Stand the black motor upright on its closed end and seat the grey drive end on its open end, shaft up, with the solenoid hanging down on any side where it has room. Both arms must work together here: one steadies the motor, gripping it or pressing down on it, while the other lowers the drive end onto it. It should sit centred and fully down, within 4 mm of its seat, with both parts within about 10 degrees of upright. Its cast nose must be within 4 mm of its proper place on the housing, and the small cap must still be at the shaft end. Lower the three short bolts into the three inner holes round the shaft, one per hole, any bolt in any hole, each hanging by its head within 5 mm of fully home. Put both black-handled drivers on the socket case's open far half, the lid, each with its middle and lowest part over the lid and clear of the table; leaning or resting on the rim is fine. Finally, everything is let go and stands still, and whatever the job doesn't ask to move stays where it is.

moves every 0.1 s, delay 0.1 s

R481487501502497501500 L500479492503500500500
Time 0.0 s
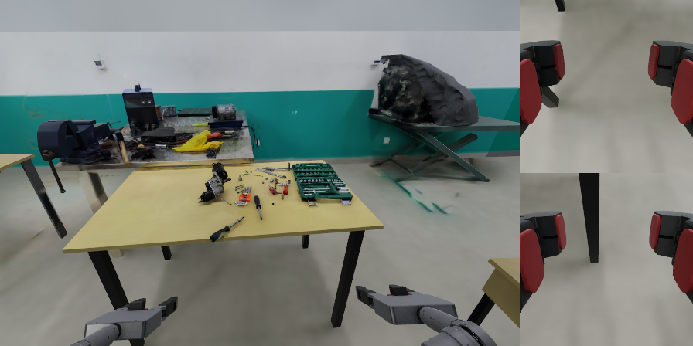C526 R609694393506568573600494498106e611635245 L395712391499568574600500501106e390637240 E500526

R463476500503495502500 L502454487506501501500
R458473500504494502500e509498499 L501448484507501501500
R457472500504494502500e515497501 L502449484507501500500
R457473499504494502500 L503450485506500501500
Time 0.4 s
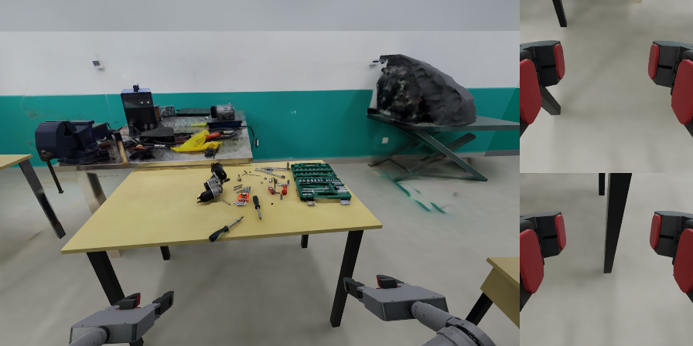C526 R593682394498564577600496505106e612634245 L395695386500562579600500501106e389636231 E500526

R458473500504494502500 L503447487507500501500
R459472501504494502500e507480500 L504448491508501501500
R457470500504494502500e511473501 L506447495509501501500
R476483500502497501500 L503465497505501501500e424458515
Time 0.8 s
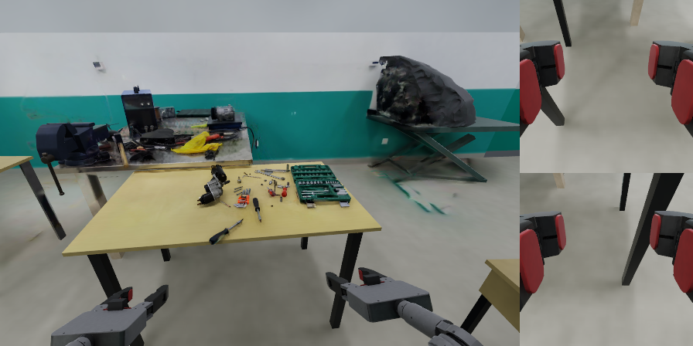C526 R578676394490559580599499514106e616636245 L399681380499553585600501501106e382635223 E500526

R477483500502497501500 L504463498505502501500e445459517
R465475500504495502500 L507449499508501501500
R458469501504494503500e499474500 L508442499509501502500e456449528
R456469501504494503500e498474504 L508441500509501502500
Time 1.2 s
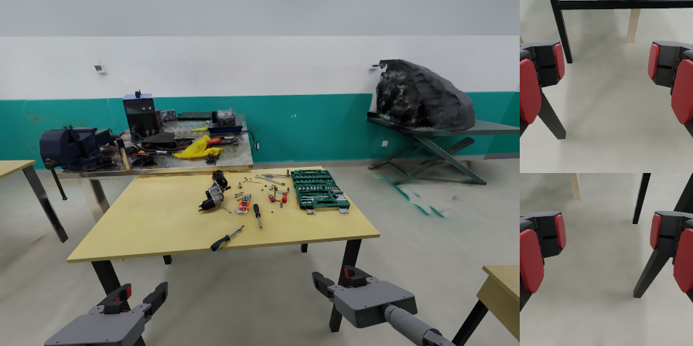C526 R565675395483554582598500520106e615636245 L402674381500546589600502499106e355625234 E500526

R458471500504494502500 L508442499509502501500e454431580
R458469501504494502500 L507440500510501501500
R457470502504494502500 L500437500511500502500e490462527
R457469501504494502500 L507439499510501501500e500475506
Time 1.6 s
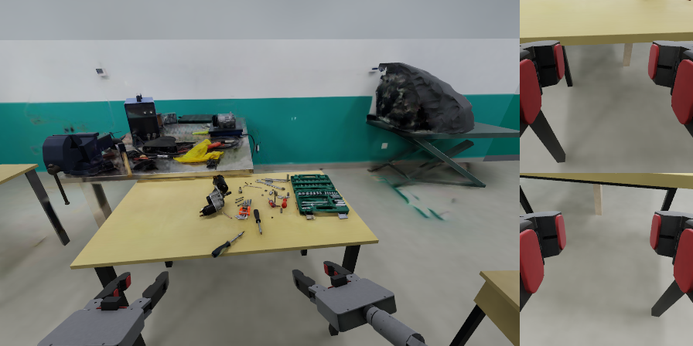C526 R541673396474548584596502529106e606639246 L399662381501534594600503498106e335615254 E500526

R458469501504494502500 L509441499510501501500
R457468502505494502500 L510442498509501500500
R471479501503496502500 L507466499505501500500
R485488500 L504488500
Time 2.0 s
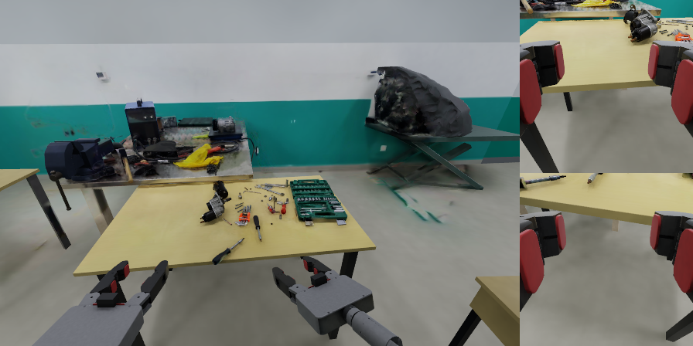C526 R530663393464541583592502539106e611633246 L409643375500521598600505499106e345610247 E500526

R489494500501499501500 L502496500
R490494500501498501500 L502496500
R490493500 L503496501
R489494500501499500500 L503497501
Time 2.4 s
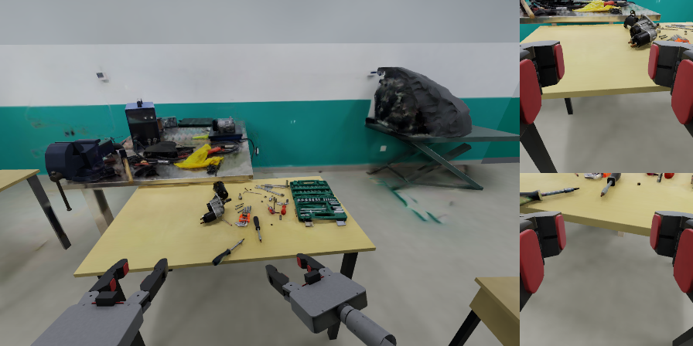C526 R525661393461540583591502541106e609633247 L409642375500521598600505499106e345610247 E500526

R489494500 L502498500
R491494500501499501500 L501498500
R491495500e502498505
R490495501500498501500e501498507
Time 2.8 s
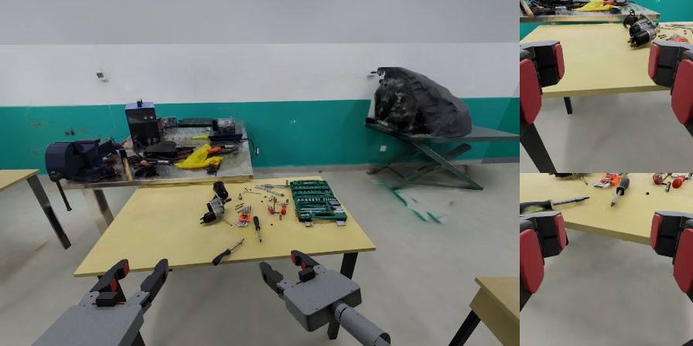C526 R519657393459538583590502543106e607633248 L409643375500521598600504499106e345610247 E500526

R490494501
R490494500501499501500
R490493500501498500500
R489493500501498500500
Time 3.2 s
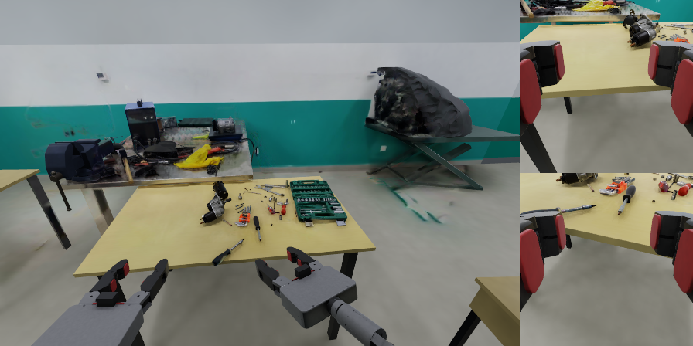C526 R516654394457536583589502546106e607633251 L410643375500521598600504499106e345610247 E500526

R489495500
R492494501500499501500
R491495501501499501500e502497506
R490494500501499501500
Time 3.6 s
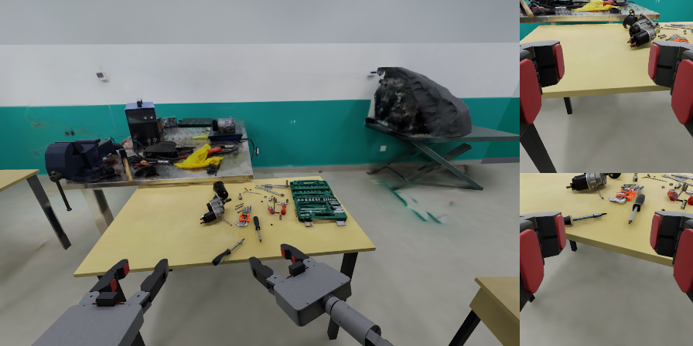C526 R510650394454534582588502548106e606632253 L410643375500521598600504499106e345610247 E500526

R490493500501498500500
R489494501
R490494501501499501500
R490493501
